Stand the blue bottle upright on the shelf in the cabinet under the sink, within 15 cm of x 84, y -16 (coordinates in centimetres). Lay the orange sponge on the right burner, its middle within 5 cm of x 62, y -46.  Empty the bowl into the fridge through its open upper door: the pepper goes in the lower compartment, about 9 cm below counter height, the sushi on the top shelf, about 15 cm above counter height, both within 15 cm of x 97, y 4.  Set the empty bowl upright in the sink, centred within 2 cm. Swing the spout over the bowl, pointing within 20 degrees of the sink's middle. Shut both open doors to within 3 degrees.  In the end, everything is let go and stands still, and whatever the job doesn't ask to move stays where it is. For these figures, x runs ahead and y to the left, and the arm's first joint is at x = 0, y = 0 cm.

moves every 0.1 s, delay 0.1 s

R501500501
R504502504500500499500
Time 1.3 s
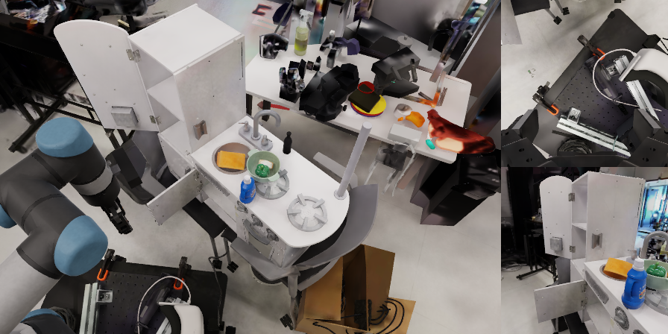C554 R420683343502600500557499418085

R509504509501500498500
R514507514502499497500
R519509519502499496500
R523512522502499495500
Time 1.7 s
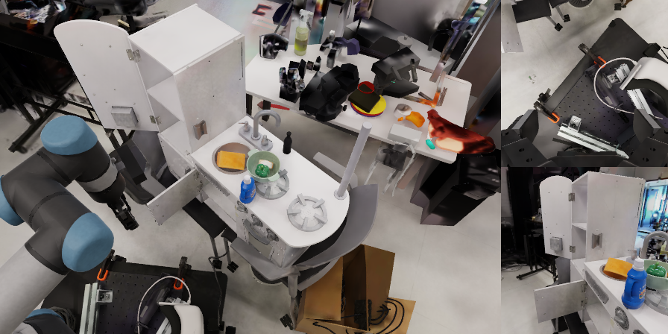C554 R423685346505600502557499418085

R526514526503499494500
R529516529504499493500
R532518533504499492500
R534520534504499491500
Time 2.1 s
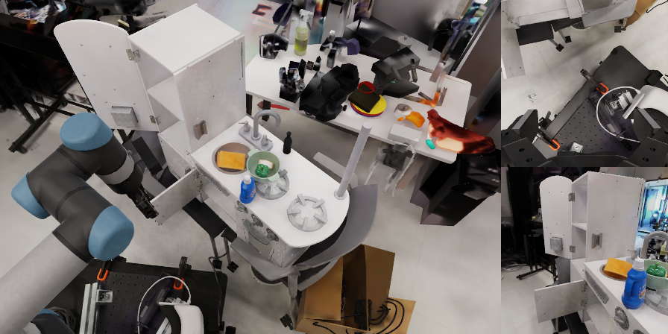C554 R433689357513599507558498419085

R535521536504499491500
R536523537505499490500
R536524538505499490500
R536526537506499489500
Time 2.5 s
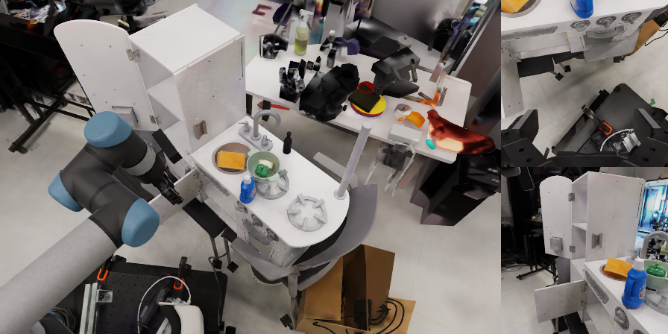C554 R446695370525596514559496419085

R535526537506499489500
R535527536506499488500
R533528534506499488500
R531529531506500488500
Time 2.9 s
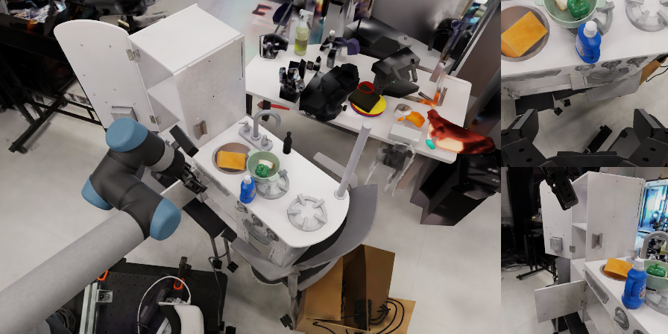C554 R458702383537590522559495419085

R529529529507500488500
R526528527507501488500
R524528523507501488500
R521527520507501488500
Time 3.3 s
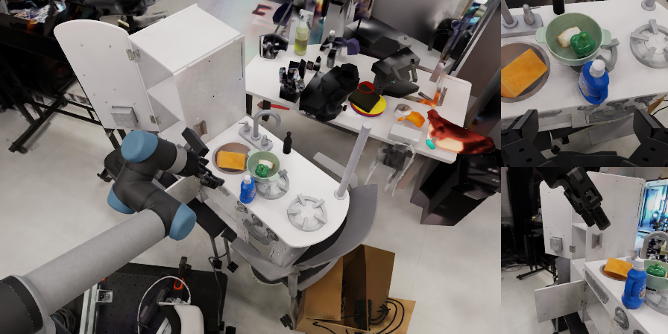C554 R470712395553579531557493418085

R518527516507501489500
R515526513507501489500
R512526509507502489500
R510525506507502489500
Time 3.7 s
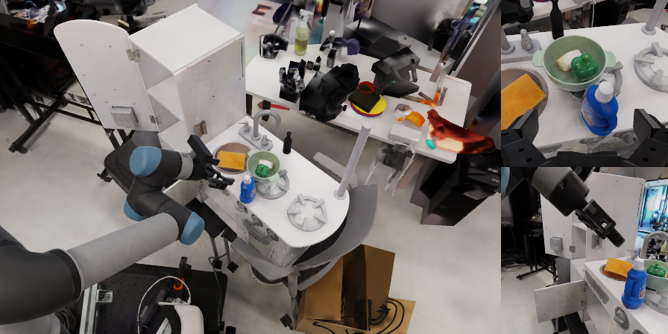C554 R477721402564567537555494417085

R507523502507502490500
R505522499506502491500
R502520497506502491500
R501519495506503491500
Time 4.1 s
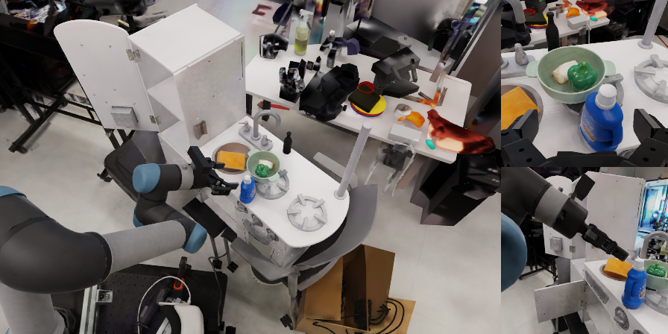C554 R480728403574554541552495415085

R499518493506502492500
R498517491506502493500
R497515490505502494500
R497513490504502494500
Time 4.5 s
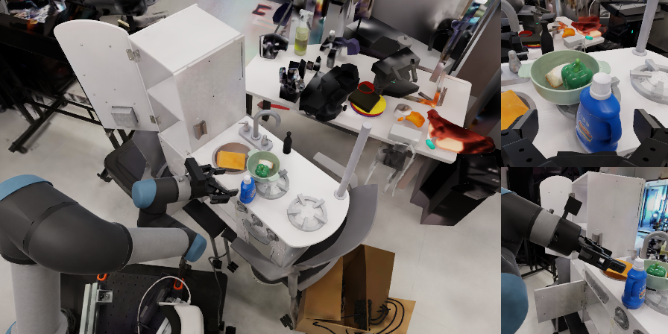C554 R480733401580542543549497413085

R496512490504502495500
R496511490503502496500
R496510491503502497500
R496508492502501497500
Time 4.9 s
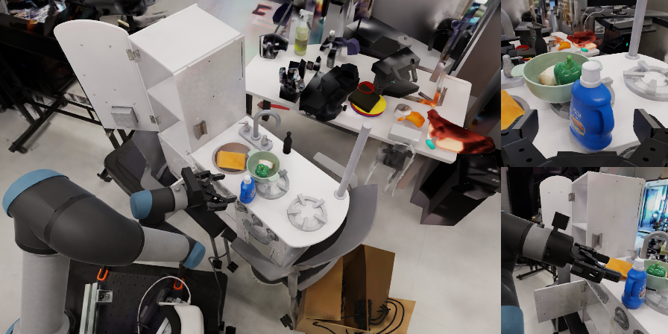C554 R480736397584534543546499411085

R497507494
R497505496
R498504498
R499503499
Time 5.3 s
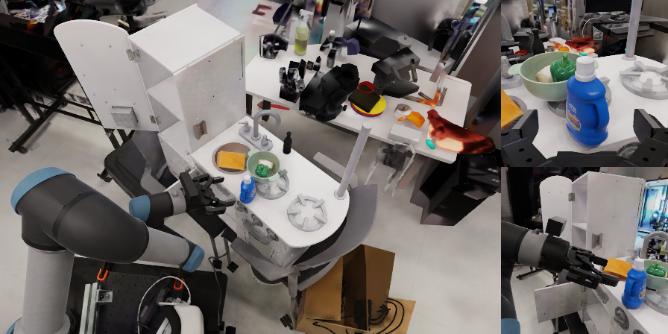C554 R479737396585531543546500411085

R499503499
R499503499
R499502499
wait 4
R505501501501497500500
R511502503501495499500
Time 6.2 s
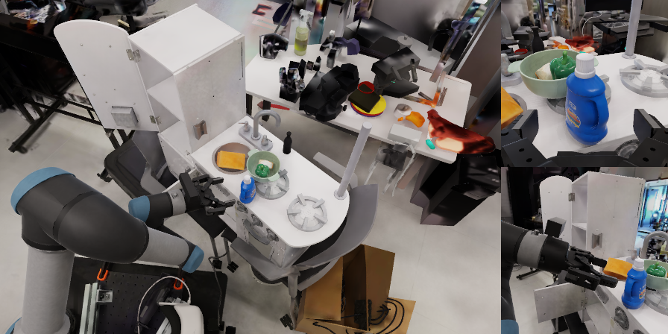C554 R479738396584531544546500411085

R515503504500492499494
R515502505500492500494
R514502505500493500492
R513501505500494500500
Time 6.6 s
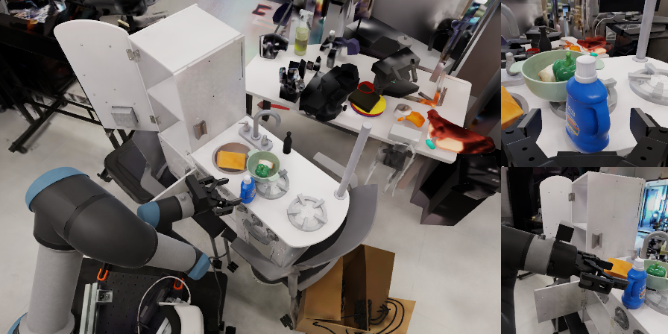C554 R483739397580531551554500416079

R509500503500496500500
R509500503
R508501504
R509501505500499499500
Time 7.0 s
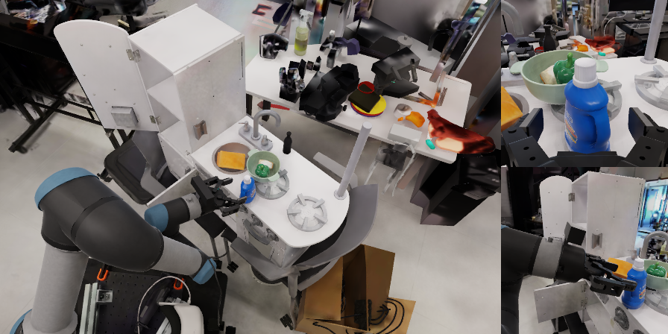C554 R487740398577532555558500418077

R508501505
R508501505
R508501505
R507501504
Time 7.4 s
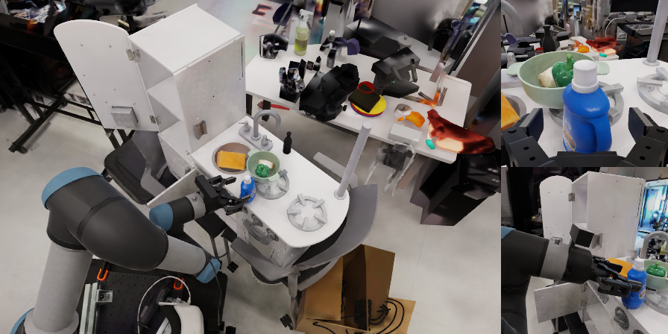C554 R489741400577531555559499419077

R506501504
R505501504
R505501504
R505501503
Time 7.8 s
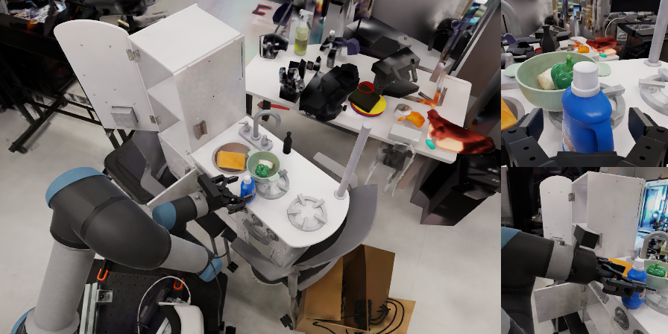C554 R491741401577531555559499419077

R505501502
R505501502
R504500502
R504500502
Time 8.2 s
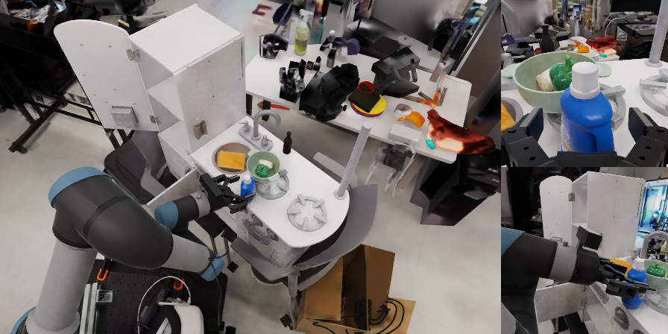C554 R492742402577531555559499419077

R503500502
R504500502
R503500502
R503500502
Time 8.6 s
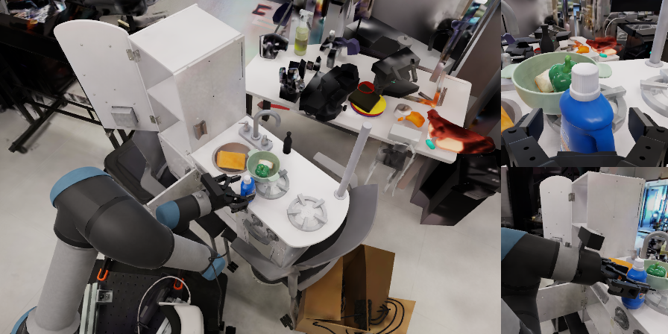C554 R493742403577531555559499419077

R503501502
R504500502
R504500502
R503500502
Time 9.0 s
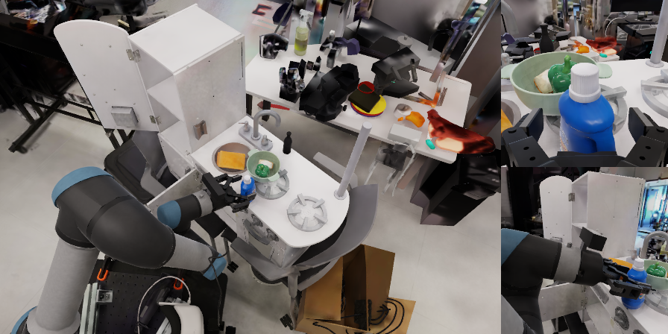C554 R494742403577531555559499419077

R503500502
R503500502
R503500502
R502500501
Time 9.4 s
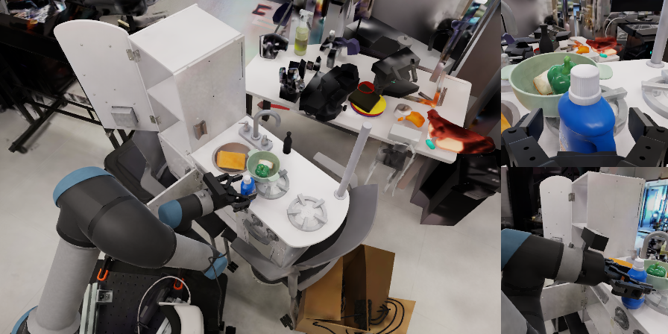C554 R494743404577531555559499419077

R501500501500500500460
R501499501500500500460
R501499500500500500460
R501499500500500500460
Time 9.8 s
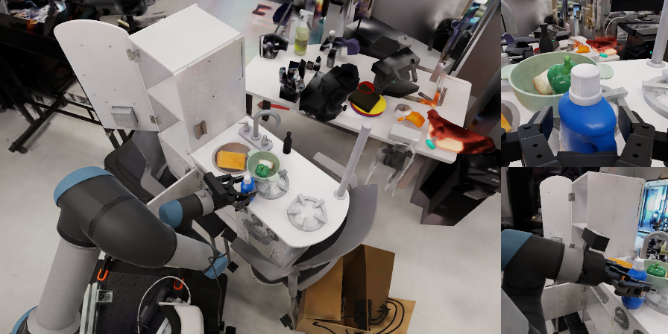C554 R495743404577531555559499419053

R501499500501500500460
R500499500501500500460
R500499500500500500460
R500500500500500500460
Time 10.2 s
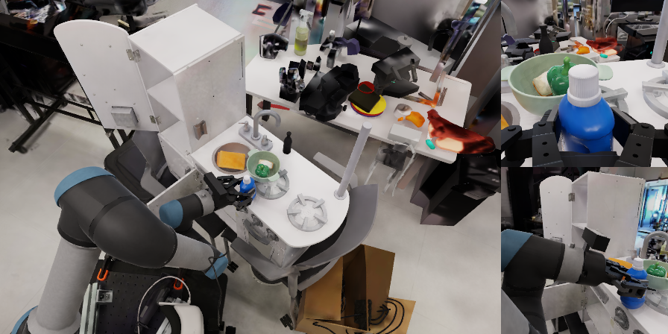C554 R495743404577531556559500419042

hold
hold
hold
hold
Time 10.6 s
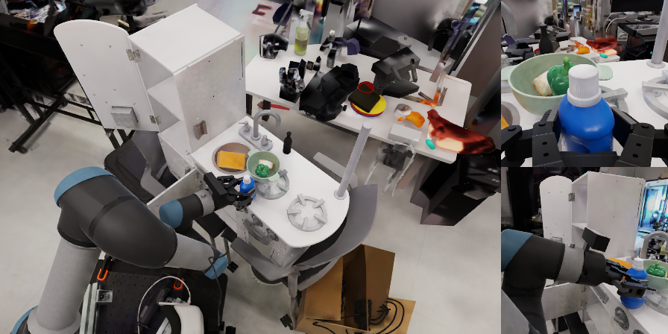C554 R495742404577531556559500419042

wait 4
R499494499
R497488498
R496484497
R496487498
R498492499
R499497500
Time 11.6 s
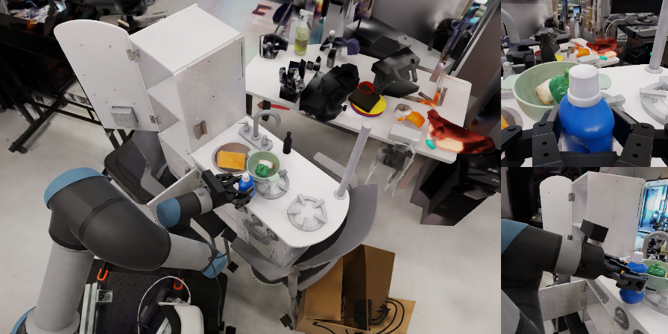C554 R494738403577531556559500419042

hold
hold
R474501498499500506490
R426506491497501515490
R407507484496501518490
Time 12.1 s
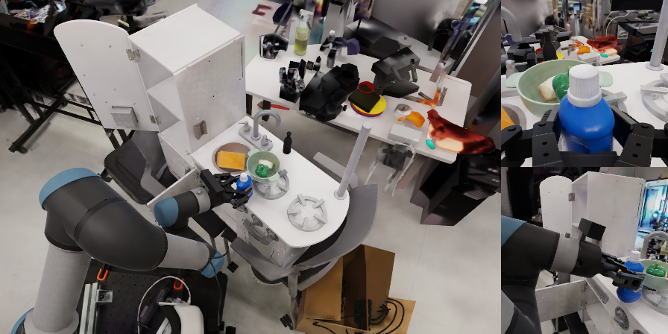C554 R492738403577532555559501419042

R438504487498501511490
R482500495500501503490
hold
hold
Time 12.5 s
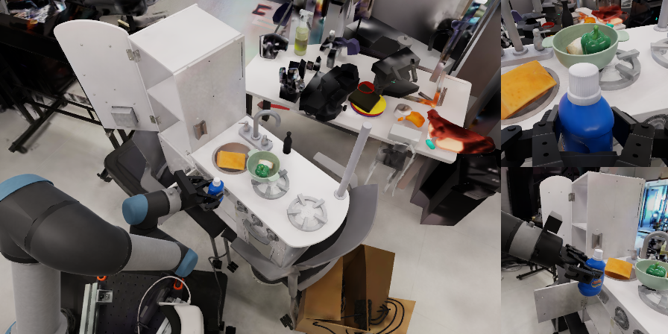C554 R469740399571546553557507418042

hold
hold
R497512505498500503490
R491542518495501509490
R480580533490503516490
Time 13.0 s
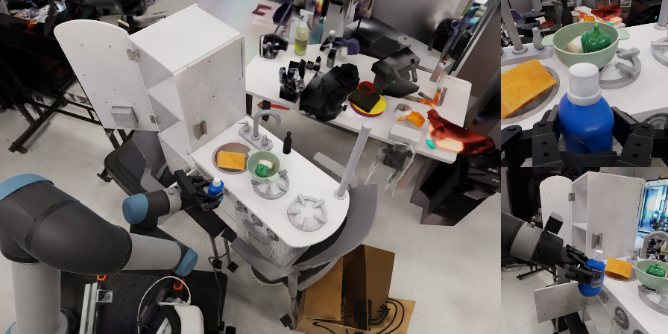C554 R468742400570548552556507418042

R469609539485506520490
R461618534483508519490
R462605523484507515490
R472572512489505509490
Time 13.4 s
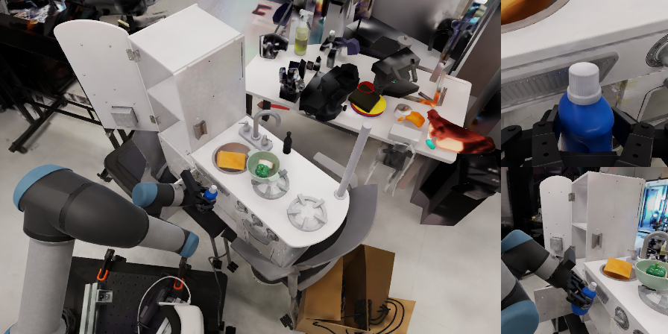C554 R457779412560571537549504413042

R486534504494502504490
R496509500
hold
hold
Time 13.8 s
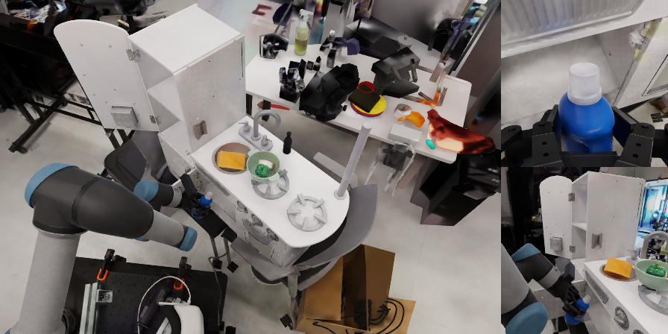C554 R452792414557577529546500411042

hold
R503504503501501499490
R507508507501502497490
R509511509502503496490
R508509508501503496490
R507509508502503496490
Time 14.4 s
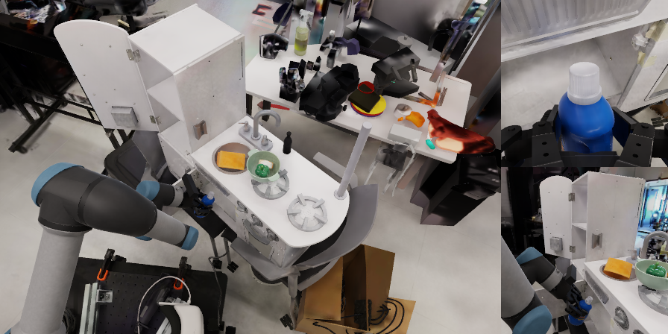C554 R454795416560574529544499410042

R508510509502502496490
R509511510502502496490
R508510508502502497490
R508508509502502496490
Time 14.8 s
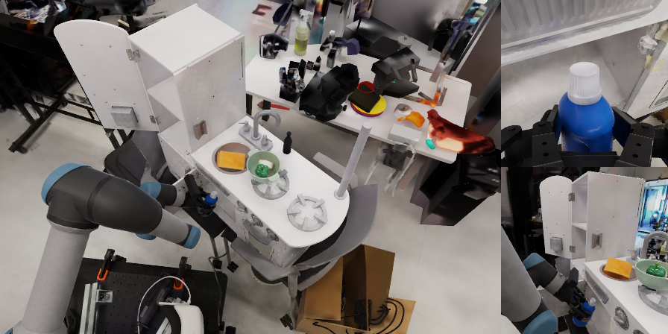C554 R457798419564571529542500409042

R508509509503501495490
R509509511503500494490
R508508509502500495490
R508506511503498495490
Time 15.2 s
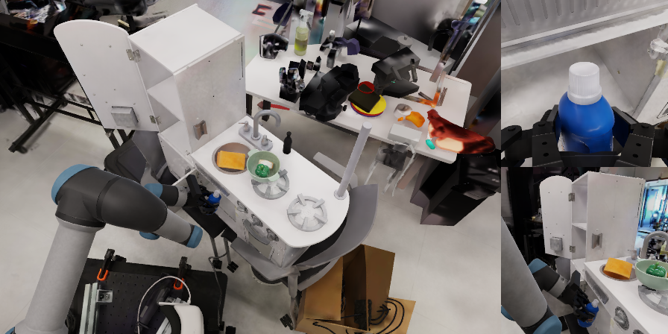C554 R460801423569566530540500408042

R509504512504496494490
R510505514504494492490
R509504511503495493490
R509504511503495493490
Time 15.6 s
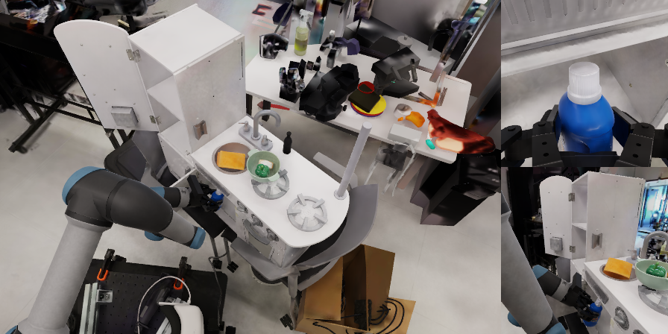C554 R463803427572558537545501411042

R509504511504495493490
R510505513505495492490
R509504511504496493490
R510504511504496493490
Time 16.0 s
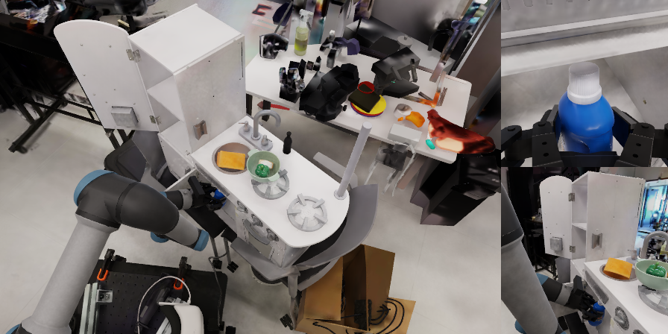C554 R466804432575549544550501414042

R510504512504495493490
R511505513504494492490
R509504511504495493490
R509505510503496494490
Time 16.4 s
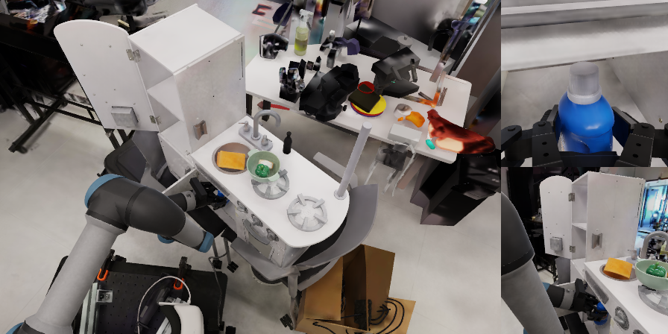C554 R469805436576540551556501417042

R510506510503496495490
R511508511503496495490
R510507509503497495490
R506504505502498497490
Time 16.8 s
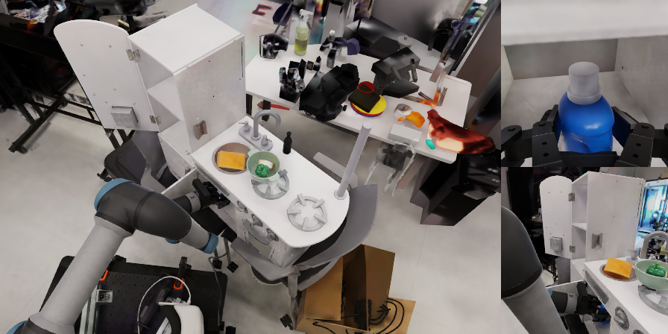C554 R472807440576533557560500420042

R503502501
R501501500500500500540
R501500500500501500540
R501500500500500500540
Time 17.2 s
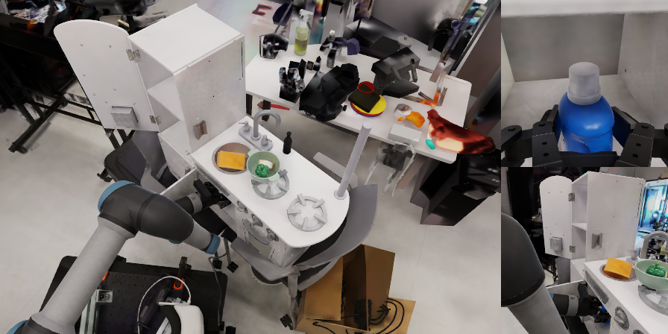C554 R473808441575531558561500421042

R500500499500500500536
R500500500500500500525
R500500500500500500513
R495498497498501503500
